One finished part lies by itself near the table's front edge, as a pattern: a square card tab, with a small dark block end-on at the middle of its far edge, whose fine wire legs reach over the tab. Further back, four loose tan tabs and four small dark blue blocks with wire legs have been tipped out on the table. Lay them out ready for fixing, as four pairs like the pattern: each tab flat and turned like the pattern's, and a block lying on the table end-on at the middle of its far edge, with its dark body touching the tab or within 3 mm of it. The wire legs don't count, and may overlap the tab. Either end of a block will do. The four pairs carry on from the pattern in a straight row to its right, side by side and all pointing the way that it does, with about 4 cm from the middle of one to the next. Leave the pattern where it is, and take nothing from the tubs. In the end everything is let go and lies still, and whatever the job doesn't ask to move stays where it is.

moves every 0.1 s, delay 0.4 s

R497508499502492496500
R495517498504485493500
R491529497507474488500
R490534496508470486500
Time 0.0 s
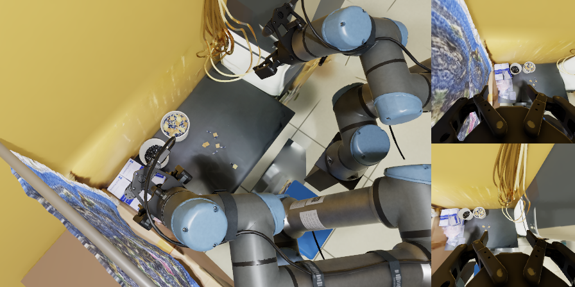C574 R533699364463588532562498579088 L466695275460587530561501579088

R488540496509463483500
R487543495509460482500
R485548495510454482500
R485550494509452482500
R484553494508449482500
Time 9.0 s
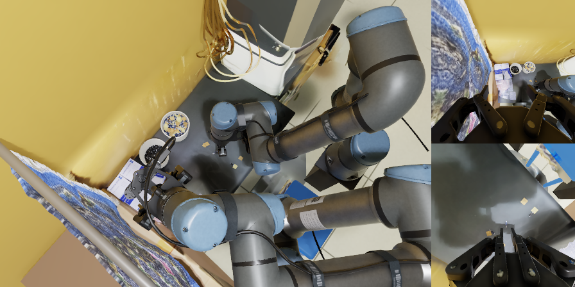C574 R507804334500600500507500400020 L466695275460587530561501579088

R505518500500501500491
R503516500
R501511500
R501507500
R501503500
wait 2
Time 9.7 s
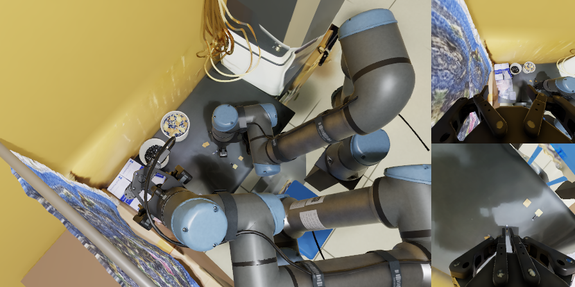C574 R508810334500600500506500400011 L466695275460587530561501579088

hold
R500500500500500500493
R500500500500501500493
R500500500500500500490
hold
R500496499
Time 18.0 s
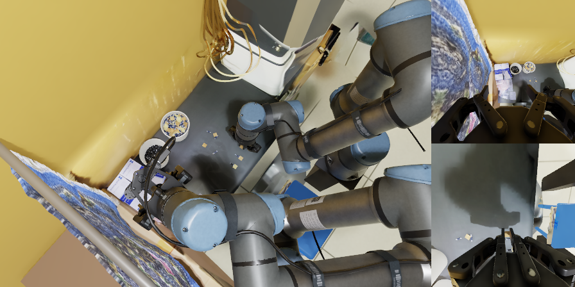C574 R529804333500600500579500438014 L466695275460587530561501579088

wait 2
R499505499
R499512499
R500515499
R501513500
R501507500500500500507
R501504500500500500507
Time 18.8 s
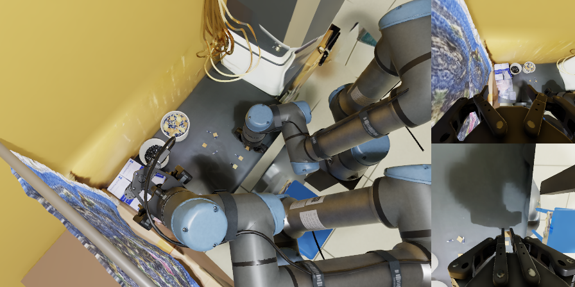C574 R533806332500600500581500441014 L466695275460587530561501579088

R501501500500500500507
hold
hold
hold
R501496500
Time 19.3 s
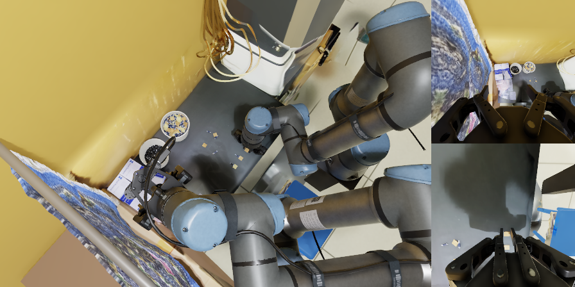C574 R533810332500600500581500441020 L466695275460587530561501579088

R501491500
R488485498500503500500
R475483496500506500500
R456484493500511500500
R447487492500514500500
R440493491500517500500
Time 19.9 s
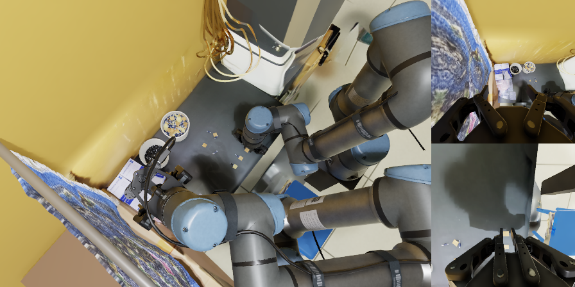C574 R533808332500600500581500441021 L466695275460587530561501579088

R440498492500517500500
R450503493500514500500
R460504494500510500500
R480503497500505500500
R491501499
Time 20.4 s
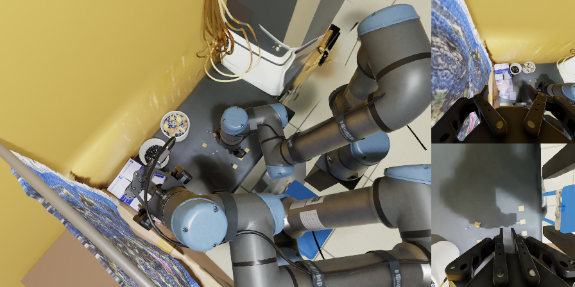C574 R512803329500600500568500426021 L466695275460587530561501579088

hold
hold
R502507502500500500490
R503514503500501500490
R504518503500500500490
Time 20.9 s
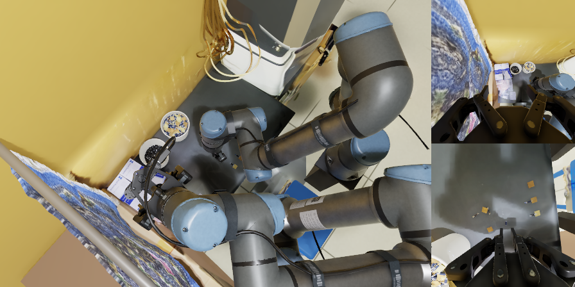C574 R499804327500600500559500419021 L466695275460587530561501579088

R502517501
R501511501
R500507500
R500503500
R500502500
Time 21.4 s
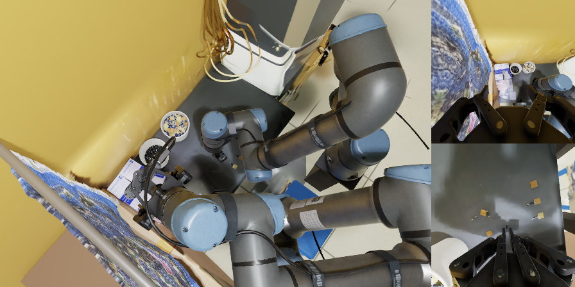C574 R500808328500600500558500419010 L466695275460587530561501579088

hold
hold
hold
R501500500500501500493
R501500500500501500493
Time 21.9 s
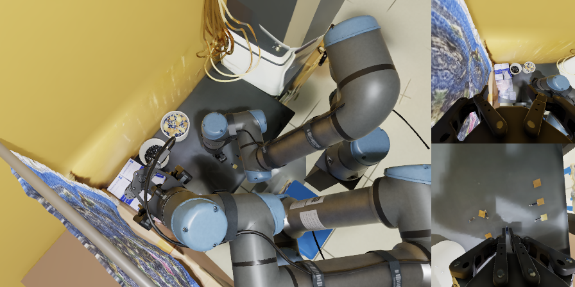C574 R500810328500600500559500419010 L466695275460587530561501579088

R500500500500501500490
hold
R499495500
R500491500
R506488501500508500500
R513488503500517500500
R525489506500532500498
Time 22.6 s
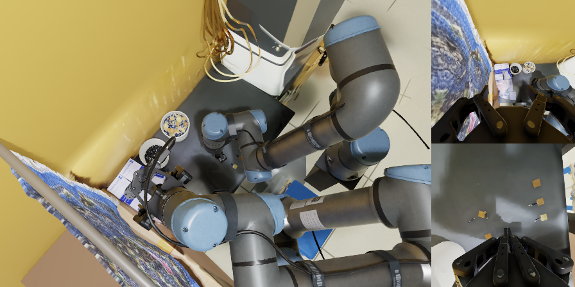C574 R500810328500600500558500418003 L466695275460587530561501579088

R531490508500541500498
R537493509500550500498
R539496510500553500498
R538499509500552500498
R536501509500549500498
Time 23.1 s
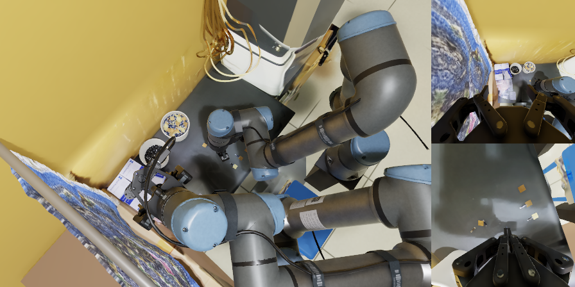C574 R506806329500600500535500406003 L466695275460587530561501579088

R528502507500538500498
R523503506500530500498
R511502503500515500498
R505501501500507500498
hold
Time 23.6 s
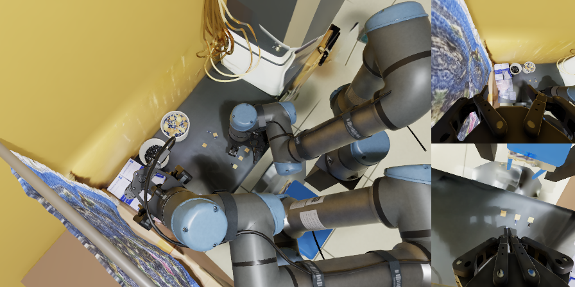C574 R524805334500600500452500412003 L466695275460587530561501579088

hold
R501506500
R501512499
R502515499
R501514499
R502508499
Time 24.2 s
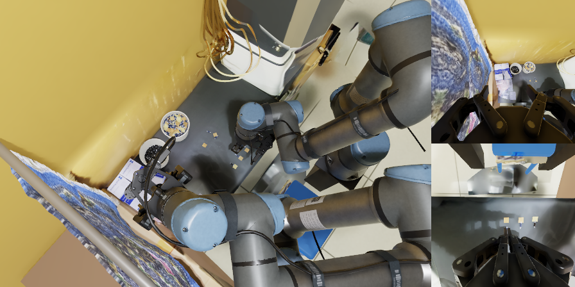C574 R527805335500600500441500419003 L466695275460587530561501579088

R503504498
R503500498500500500514
R502500499500500500507
R500500500500500500507
hold
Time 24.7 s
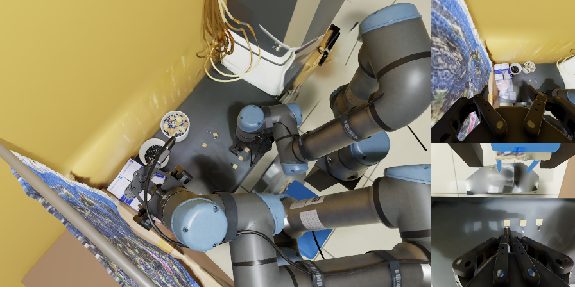C574 R527810334500600500441500419003 L466695275460587530561501579088

hold
hold
hold
R500496500
R500491500
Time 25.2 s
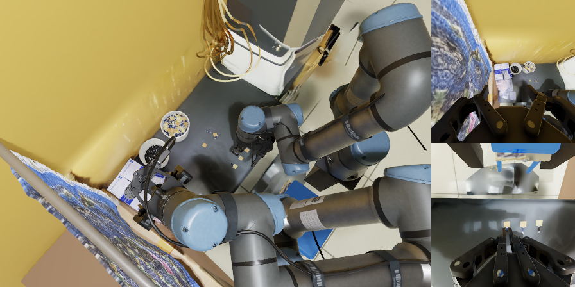C574 R528810334500600500441500419009 L466695275460587530561501579088

R487485501500499500518
R474482501500498501518
R453484503500497501517
R443487503500497500500
R434494504500496499500
R435498504500496500500
R447503504500497500500
